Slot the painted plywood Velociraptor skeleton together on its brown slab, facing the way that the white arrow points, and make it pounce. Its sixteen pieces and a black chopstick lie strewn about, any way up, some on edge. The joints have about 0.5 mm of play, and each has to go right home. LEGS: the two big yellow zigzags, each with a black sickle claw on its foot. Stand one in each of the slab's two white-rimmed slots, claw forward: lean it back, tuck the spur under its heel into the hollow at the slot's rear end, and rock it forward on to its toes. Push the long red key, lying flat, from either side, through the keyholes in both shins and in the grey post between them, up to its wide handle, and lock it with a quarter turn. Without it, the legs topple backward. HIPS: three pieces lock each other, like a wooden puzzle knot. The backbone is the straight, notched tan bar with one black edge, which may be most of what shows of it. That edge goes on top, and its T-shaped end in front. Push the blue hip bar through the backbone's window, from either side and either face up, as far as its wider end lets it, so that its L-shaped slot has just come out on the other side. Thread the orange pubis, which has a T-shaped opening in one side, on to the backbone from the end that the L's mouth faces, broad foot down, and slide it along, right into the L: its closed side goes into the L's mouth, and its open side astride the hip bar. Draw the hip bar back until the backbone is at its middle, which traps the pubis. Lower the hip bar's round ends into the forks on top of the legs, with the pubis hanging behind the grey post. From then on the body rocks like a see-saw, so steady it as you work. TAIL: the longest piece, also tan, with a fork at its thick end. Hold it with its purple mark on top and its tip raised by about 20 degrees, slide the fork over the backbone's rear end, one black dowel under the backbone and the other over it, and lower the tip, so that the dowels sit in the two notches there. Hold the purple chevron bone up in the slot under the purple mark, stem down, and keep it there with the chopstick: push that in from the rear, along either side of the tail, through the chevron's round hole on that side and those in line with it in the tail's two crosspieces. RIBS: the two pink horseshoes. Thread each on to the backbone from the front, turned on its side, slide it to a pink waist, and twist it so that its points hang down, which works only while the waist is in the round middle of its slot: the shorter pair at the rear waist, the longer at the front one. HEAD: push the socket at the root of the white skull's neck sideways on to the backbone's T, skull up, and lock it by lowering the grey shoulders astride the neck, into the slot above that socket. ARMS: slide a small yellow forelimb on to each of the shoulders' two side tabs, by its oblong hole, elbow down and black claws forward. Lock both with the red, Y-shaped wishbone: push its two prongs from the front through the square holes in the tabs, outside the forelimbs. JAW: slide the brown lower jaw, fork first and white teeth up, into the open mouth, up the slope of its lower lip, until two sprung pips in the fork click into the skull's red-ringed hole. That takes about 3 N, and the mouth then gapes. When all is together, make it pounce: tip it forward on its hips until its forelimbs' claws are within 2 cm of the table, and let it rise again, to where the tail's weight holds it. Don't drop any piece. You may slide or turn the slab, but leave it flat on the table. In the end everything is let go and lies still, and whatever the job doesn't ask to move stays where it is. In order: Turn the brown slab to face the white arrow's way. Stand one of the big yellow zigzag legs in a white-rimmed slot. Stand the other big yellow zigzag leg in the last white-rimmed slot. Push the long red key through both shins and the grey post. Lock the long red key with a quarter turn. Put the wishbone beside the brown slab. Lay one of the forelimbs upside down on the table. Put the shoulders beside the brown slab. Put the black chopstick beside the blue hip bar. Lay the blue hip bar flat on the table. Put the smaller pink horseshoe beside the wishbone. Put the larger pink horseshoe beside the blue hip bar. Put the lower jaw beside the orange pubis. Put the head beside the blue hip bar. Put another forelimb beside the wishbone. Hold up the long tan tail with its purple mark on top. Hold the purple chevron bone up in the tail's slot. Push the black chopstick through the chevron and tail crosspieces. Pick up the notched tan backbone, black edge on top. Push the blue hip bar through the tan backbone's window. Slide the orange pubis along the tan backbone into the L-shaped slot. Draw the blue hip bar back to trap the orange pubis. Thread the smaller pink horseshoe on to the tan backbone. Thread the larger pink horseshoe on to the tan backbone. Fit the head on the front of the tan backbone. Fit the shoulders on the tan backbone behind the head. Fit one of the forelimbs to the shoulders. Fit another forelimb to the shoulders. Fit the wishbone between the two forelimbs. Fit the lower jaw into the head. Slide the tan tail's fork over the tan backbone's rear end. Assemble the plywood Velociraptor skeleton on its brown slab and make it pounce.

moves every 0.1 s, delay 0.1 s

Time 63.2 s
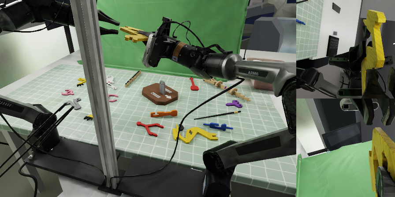C533 R492537405426484565526404506008 L477533402597526505525403506019

hold
R504498515497505501493
R509497529493510503493
R511495532493511503493
R514497537491513503493
R515499541489514503493
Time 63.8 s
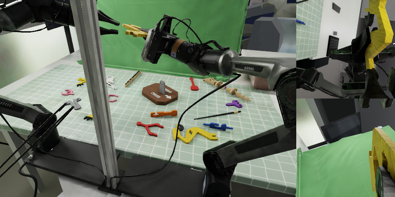C533 R494537412431486571530405510008 L477533402597526505525403506019

R516497537491513503493
R518500539489514503493
R519502541488514503493
R516502534489512502493
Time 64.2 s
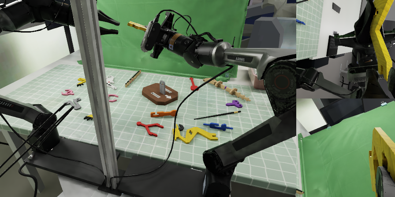C533 R498537424442492581535408516008 L477533402597526505525403506019

R517506534487512503493
R517509537485513504493
R515507529488510504493
R515510529487511504493
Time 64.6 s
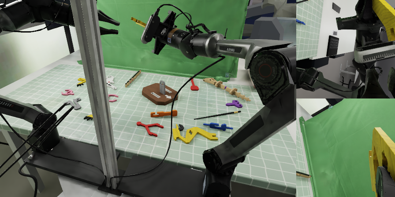C533 R503540435453503588540412524008 L477533402597526505525403506019

R517511531485512505493
R520514536483514505493
R522517536481516507493
R523519534482516507493
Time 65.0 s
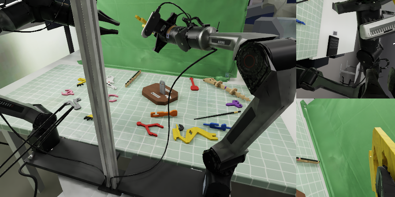C533 R507545445464516592548419533008 L477533402597526505525403506019

R523519531482517507493
R522521528482516506493
R522522526482516506493
R518525522481514506493
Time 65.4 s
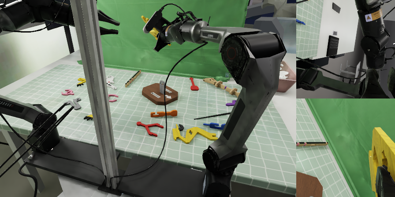C533 R513553455478534592560431540008 L477533402597526505525403506019

R515527519480513507493
R510529515479511507493
R507530512479509507493
R503531508478507507493
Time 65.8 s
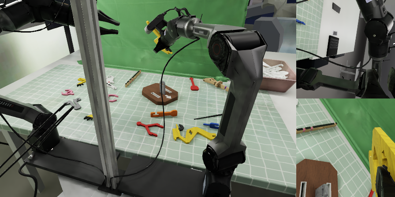C533 R517564461486553584571446545008 L477533402597526505525403506019

R500531506478506508493
R497532503478504508493
R494532502478503508493
R492533500478502507493
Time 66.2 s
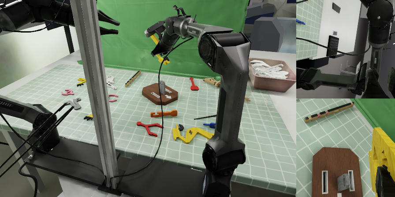C533 R515576463485571569578466552008 L477533402597526505525403506019

R490533498477501507493
R492536497478500504493
R494539497479499502493
R497532497484499501493
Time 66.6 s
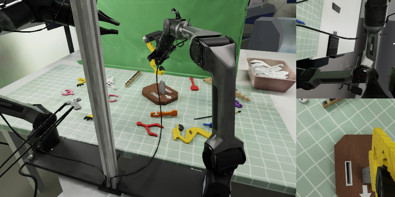C533 R511589463480585550581486557008 L477533402597526505525403506019

R499529497486499500493
R501525498489499499493
R502522498490499498493
R503518498491499498493
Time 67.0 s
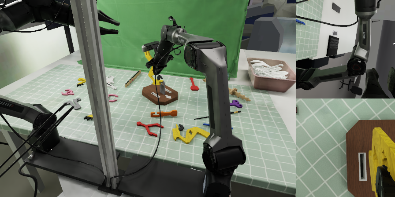C533 R510601462479591535581495559008 L477533402597526505525403506019

R503514499493499499493
R503509499495499499493
R504506499497500499493
R504505500
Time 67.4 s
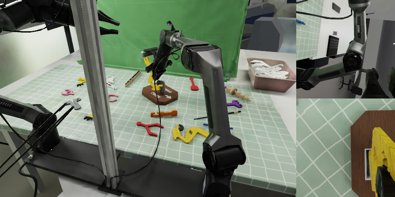C533 R509607461480594528580500560008 L477533402597525505525403506019

R504504500
R504506500
R504507500
R504506501
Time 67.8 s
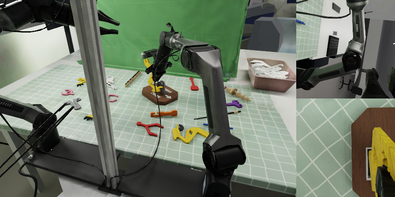C533 R509609461480594527580500560008 L477533402597525505525403506019

R504503501
R504500501
R504499500
R504499500
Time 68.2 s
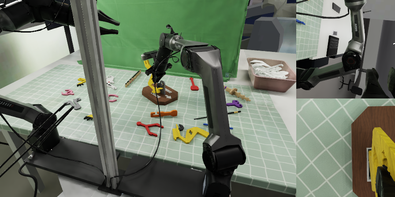C533 R509610461480594527580500559008 L477533402597525505525403506019

R504499500
R503498501
R502498501
R502498501
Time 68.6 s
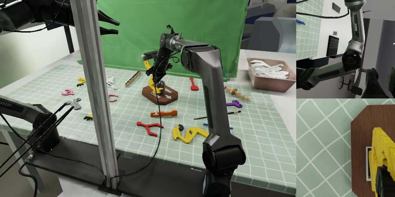C533 R510611461480594526580500560008 L477533402597525505525403506019

R501498500
R501498500
R500498500
hold
R500498500
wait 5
R501501500
R502504501501499500493
R502505501
R502506501
R500505500
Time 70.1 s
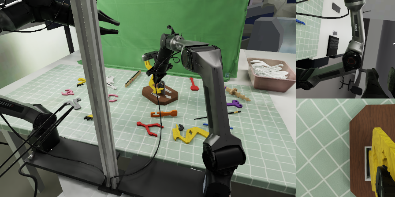C533 R510611461481594527580499560008 L477533402597525505525403506019

R498504499
R497503498
R495502497
R495503498
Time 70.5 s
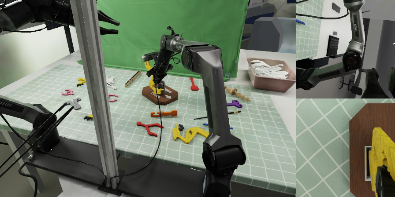C533 R511612461481594527580499560008 L477533402597525505525403506019

R497503498
R499503500
R502503502
R502503502
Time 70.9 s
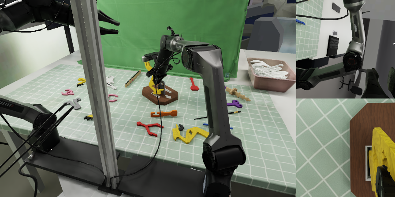C533 R510612461481594527580499560008 L477533402597525505525403506019

R502503502
R499505501
R497506500
R497506500
R497507499
R497506499
R497505499
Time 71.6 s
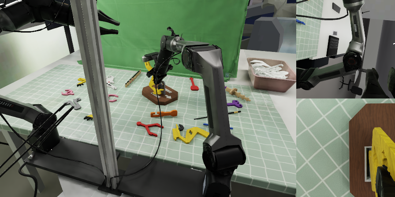C533 R511612461481594528580499560008 L477533402597525505525403506019

R498505499
R498505499
R498505499
R499505499
R499505499
R499505499
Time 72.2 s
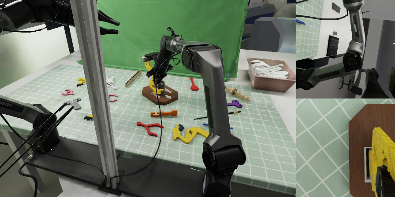C533 R510612461481594528580498560008 L477533402597525505525403506019

R499504499
R499504499
R500504499
R500504499
R500504499
R499504497
R499504496
R499507496
R499509497
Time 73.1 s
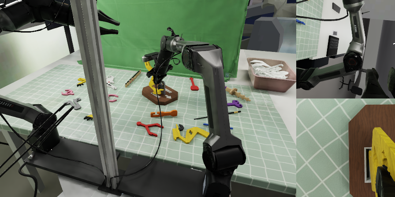C533 R510612461480594529580498560008 L477533402597525505525403506019

R499511497
R499513497
R499513499499500501493
R499514501501500502493
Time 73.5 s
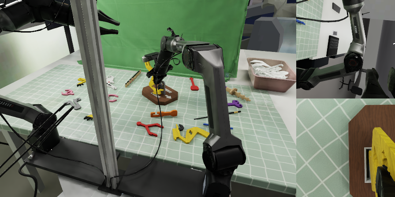C533 R510612461480593530580498560008 L477533402597525505525403506019

R498515503502500503493
R500500500500500500493
R500500500500500500493
R501501499
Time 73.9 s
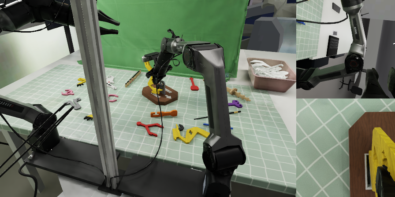C533 R509613462478591534580497559008 L477533402597525505525403506019

R501501498
R504501497497500499493
R507501495495500498493
R507501494495500498493
R507500493494500497493
R507500491493499497493
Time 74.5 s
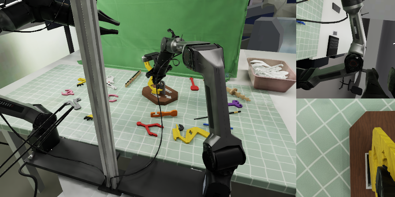C533 R509613462478592533580498560008 L477533402597525505525403506019

R507500492494499497493
R506499495496499497493
R504497497
R503494499
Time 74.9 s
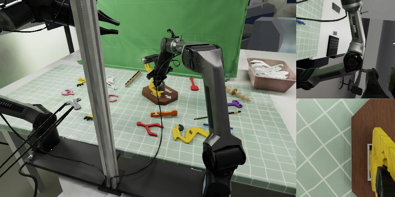C533 R511615460481594527580499561008 L477533402597525505525403506019

R502493500
R502493500
R502493500
R501494501
